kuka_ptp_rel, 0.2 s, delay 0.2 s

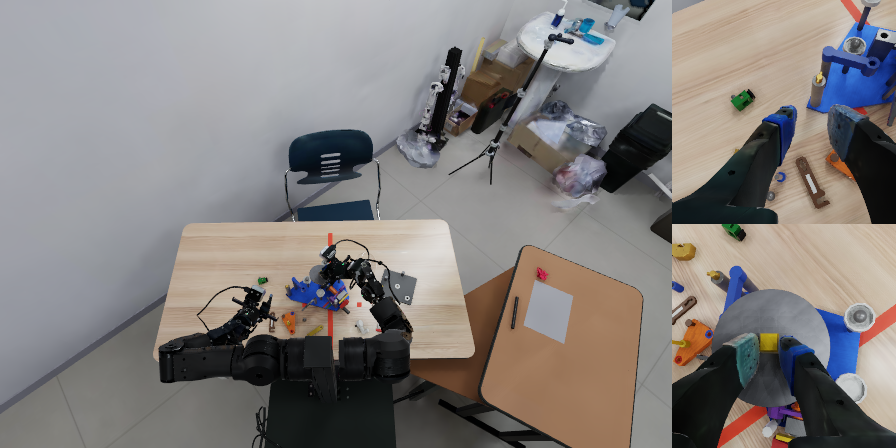R joints 33 15 -34 78 45 23 -59, 357 27 176, 29 66 -70, 79 -57 -21, 12. L joints 29 -90 24 117 -67 14 -15, 263 212 199, 78 -32 -53, -41 -91 -5, 21. Camera -172 -30 1359, 53 0 -85, -1 -100 -1

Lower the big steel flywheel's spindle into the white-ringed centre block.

R: PTP_REL {A1 0.11, A2 0.00, A3 -0.96, A4 -1.04, A5 -1.52, A6 0.78, A7 2.22}
R: GRIP(0.0)
L: PTP_REL {A1 -0.46, A2 -0.23, A3 -0.30, A4 0.13, A5 -1.12, A6 0.10, A7 0.90}
L: GRIP(22.6)
